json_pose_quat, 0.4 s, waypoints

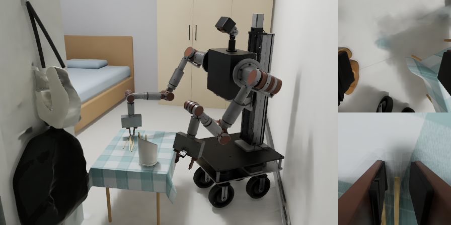R 550 -320 22, -2 -13 -99, -99 16 0, 20. L 460 444 160, 24 0 -97, 60 -78 15, 72. Camera 988 1678 923, -32 -88 -34, -94 34 0
{"right": {"position": [0.550, -0.320, 0.022], "rotation": [0.053, 0.646, -0.761, 0.043], "gripper": 0.020}, "left": {"position": [0.460, 0.444, 0.160], "rotation": [0.040, 0.937, 0.327, 0.116], "gripper": 0.072}}

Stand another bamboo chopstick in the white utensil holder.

{"right": {"position": [0.550, -0.320, 0.016], "rotation": [0.053, 0.646, -0.760, 0.042], "gripper": 0.019}}
